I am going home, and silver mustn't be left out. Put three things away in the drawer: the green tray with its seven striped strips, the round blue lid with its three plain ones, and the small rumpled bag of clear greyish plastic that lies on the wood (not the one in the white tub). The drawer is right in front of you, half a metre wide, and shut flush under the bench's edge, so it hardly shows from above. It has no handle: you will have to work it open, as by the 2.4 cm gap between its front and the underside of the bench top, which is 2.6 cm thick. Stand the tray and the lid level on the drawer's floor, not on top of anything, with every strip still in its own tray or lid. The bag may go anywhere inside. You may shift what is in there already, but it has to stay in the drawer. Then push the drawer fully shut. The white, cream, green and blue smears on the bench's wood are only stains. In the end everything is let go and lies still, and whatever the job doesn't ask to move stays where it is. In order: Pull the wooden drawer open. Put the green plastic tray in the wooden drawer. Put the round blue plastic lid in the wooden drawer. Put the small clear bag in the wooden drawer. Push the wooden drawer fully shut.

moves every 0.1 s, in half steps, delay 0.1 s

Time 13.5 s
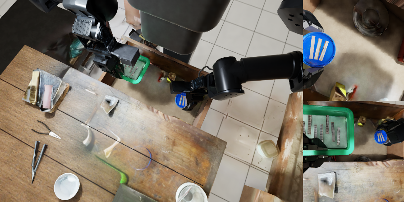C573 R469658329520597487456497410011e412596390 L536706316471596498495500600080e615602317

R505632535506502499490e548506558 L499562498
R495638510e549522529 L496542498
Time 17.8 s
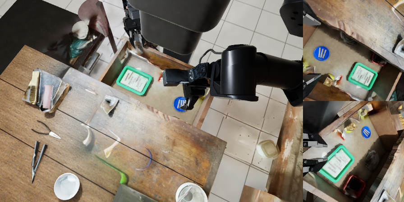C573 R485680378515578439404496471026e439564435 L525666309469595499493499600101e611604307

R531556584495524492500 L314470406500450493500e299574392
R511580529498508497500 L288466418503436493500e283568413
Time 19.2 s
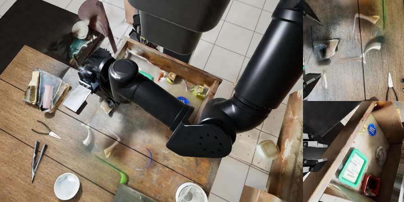C573 R489694391509574433401500486026e454578433 L455662303490598483414500552101e536601272

hold
hold
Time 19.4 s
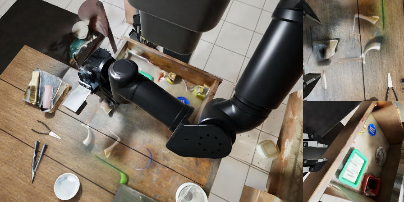C573 R490694391509574433401500486026e454578433 L455662303490598483414500552101e536601272

L504524500502492499486
L506548499503484501486
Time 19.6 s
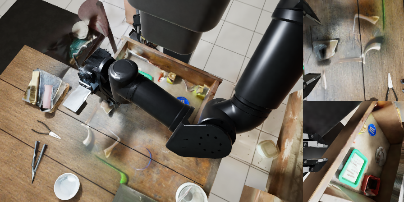C573 R490694391510574433401500486026e454578433 L455663302490598483414500551099e536601272

L508554502502486499489
L508546505501490497500
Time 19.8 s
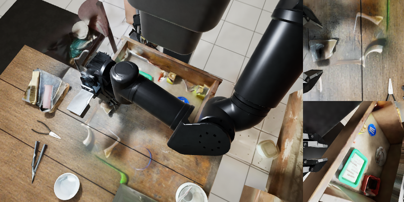C573 R490694391510574433401500486026e454578433 L455668302491598483411500546088e537602274

L504530502e492498503
L502522503500496500500e492494495
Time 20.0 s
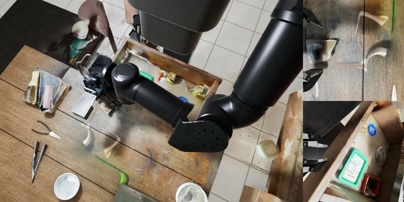C573 R490694391510574433401500486026e454578433 L456672302492598484410500543087e537603275

L501510497
hold
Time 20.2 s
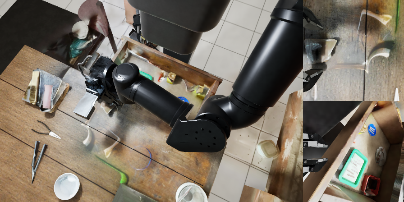C573 R490694391510574433401500486026e454578433 L456674303492598483409500542087e536603275

hold
hold
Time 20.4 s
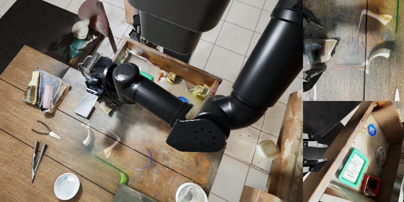C573 R490694391510574433401500486026e454578433 L456674303492598483409500542087e536603275

L500500500500500500460
L500500500500500500460
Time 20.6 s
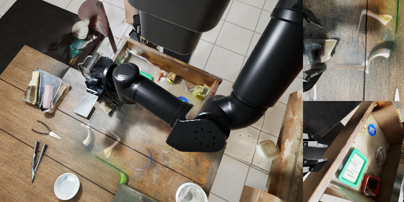C573 R490694391510574433401500486026e454578433 L456674303492598483409500542082e536603275

L500500500500500500460
L502500499500500500473
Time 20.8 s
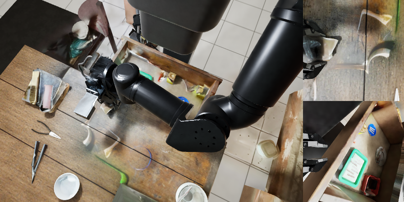C573 R490694391510574433401500486026e454578433 L456674303492598483409500542057e536603275

L502500499500500500476
L500500500500500500476
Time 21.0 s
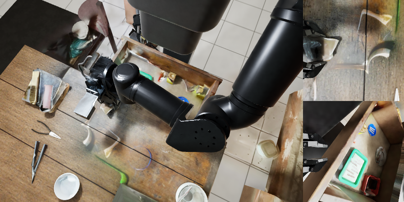C573 R490694391510574433401500486026e454578433 L456674303492598483409500542055e536603275

L500500500500500500476
L504478500500502500490
L507456500500506500490
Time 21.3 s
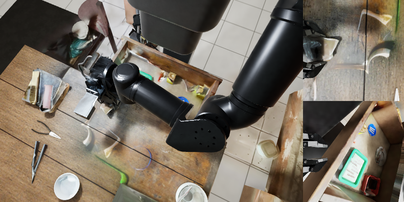C573 R490694391510574433401500486026e454578433 L456673303492598483409500542055e536603275

L531454493500522500490
L554460488499538503490
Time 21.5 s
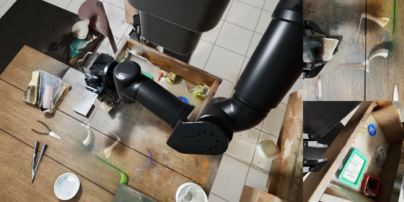C573 R490694391510574433401500486026e454578433 L458669303492598484411500546055e538601272

L577478480498548501490
L588492483500556500490e559444425
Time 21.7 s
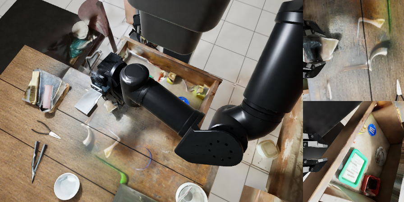C573 R490694391510574433401500486026e454578433 L464666302489598485419500559055e543598266

L595498483497558499490e558438431
L599498481496558500490
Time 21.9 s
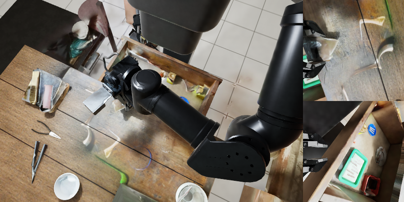C573 R490694391510574433401500486026e454578433 L473665301486598489433499574055e549593259

L600498494498558501490
L605498498497556499490
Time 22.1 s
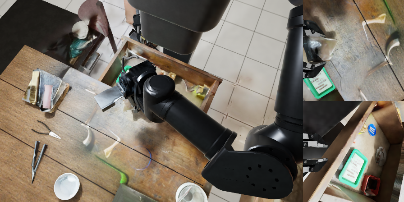C573 R490694391510574433401500486026e454578433 L483665301483598491450499587055e555588254

L612498517497556499490
L619500532499556498490
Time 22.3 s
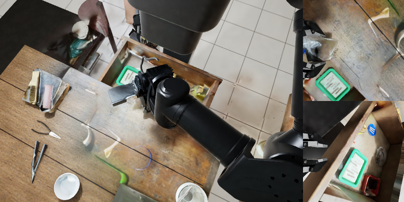C573 R490694391510574433401500486026e454578433 L493665301481598494469500595055e561583251

L613514557501550497490
L604528572500540500490e548528520
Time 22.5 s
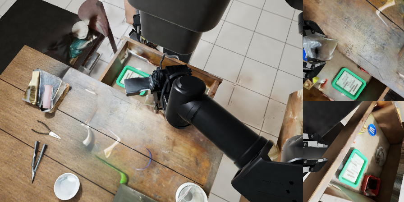C573 R490694391510574433401500486026e454578433 L505666305481598497488501599055e567581250

L558576567502524499490e522562538
L519616554505510497490
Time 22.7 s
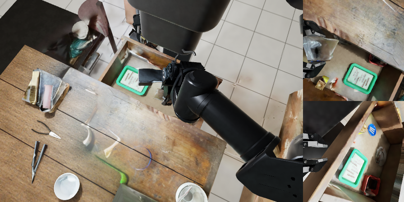C573 R490694391510574433401500486026e454578433 L513670311480598499500501600055e570584251

L485636533
L479636527
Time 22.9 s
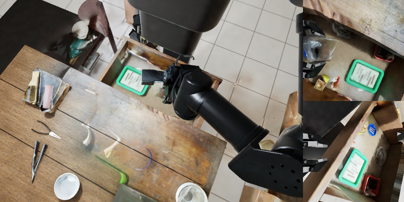C573 R490694391510574433401500486026e454578433 L513682315480598500503500600055e568591256

L481630519
L488622515e483562563
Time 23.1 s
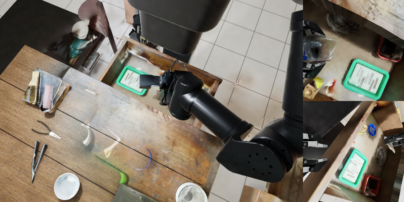C573 R490694391510574433401500486026e454578433 L510695317480598501503500600055e564597261

L496598509e494550555
L499574510
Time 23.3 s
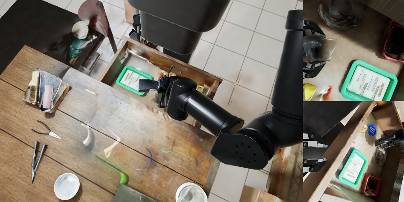C573 R490694391510574433401500486026e454578433 L509707318480598501504500600055e562602266

L497548507
L499534503
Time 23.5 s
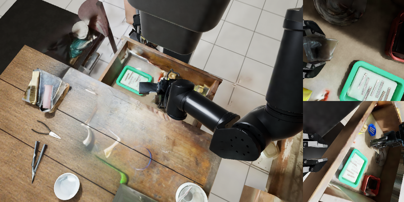C573 R490694391510574433401500486026e454578433 L509713318481598501503500600055e562605270

L500524504
L500516504
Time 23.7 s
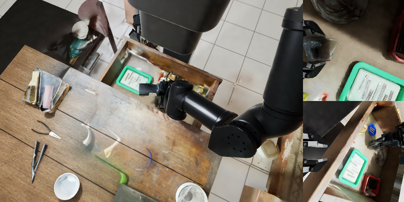C573 R490694391510574433401500486026e454578433 L509716318481598501503500600055e561606271

L500508504
L499504503e507506507
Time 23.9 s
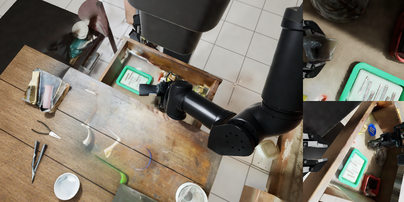C573 R490694391510574433401500486026e454578433 L509718318481598501503500600055e561607272

hold
hold
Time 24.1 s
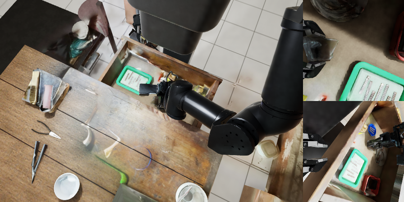C573 R490694391510574433401500486026e454578433 L509718319481598501503500600055e561607272

hold
hold
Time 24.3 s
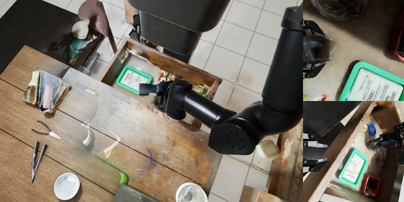C573 R490694391510574433401500486026e454578433 L509718319481598501503500600055e561607273

L500500500500500500532
L500500500500500500532
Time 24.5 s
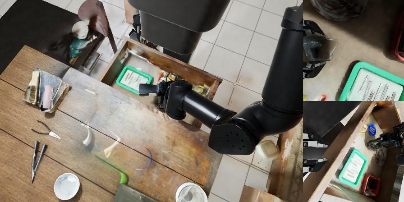C573 R490694391510574433401500486026e454578433 L509718319481598501503500600057e561607273

L500500500500500500527
L500500500500500500509
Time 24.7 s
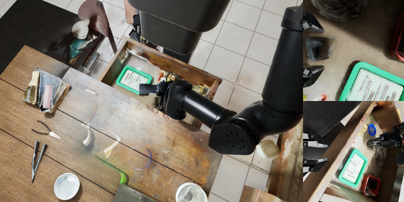C573 R490694391510574433401500486026e454578433 L509718319481598501503500600081e561608273

hold
hold
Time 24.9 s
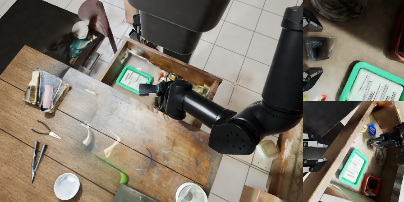C573 R490694391510574433401500486026e454578433 L509718319481598501503500600086e561608273

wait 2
R497500495 L502470499
R494500490 L502442499
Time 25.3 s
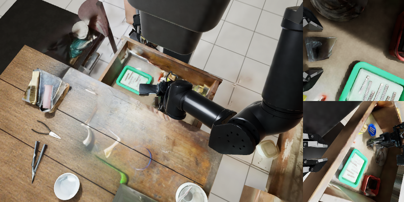C573 R490694391510574434401500486026e454578433 L509717319481598501503500600086e562607272

R490500485 L507406493
R489500483 L517386485
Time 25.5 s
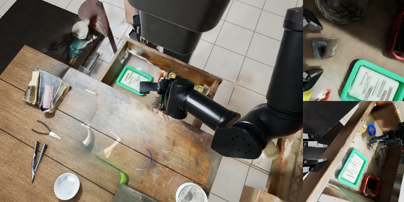C573 R489694390510574434401501486026e453578433 L510710319482598501503500600086e564605269

R486500473 L532372475e572454457
R479500463 L539366471e583450463
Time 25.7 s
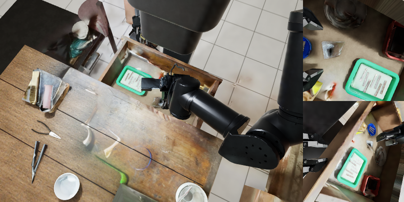C573 R489695389510575434401501485026e453578433 L513699317482598501503500600086e570601265

R467498443 L538378474
R462498432 L533390477
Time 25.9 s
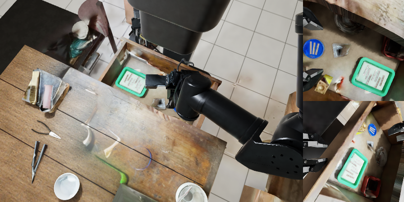C573 R488695386511575435401502485026e451577433 L518686315482598501503500600086e578596261

R454498418 L525418480
R450498409 L517440485
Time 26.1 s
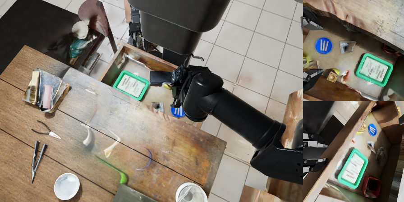C573 R485695381511575435401502485026e449577433 L521676313481598501503499600086e583591259

R442496392 L508470490
R436496382 L502488496e509500504
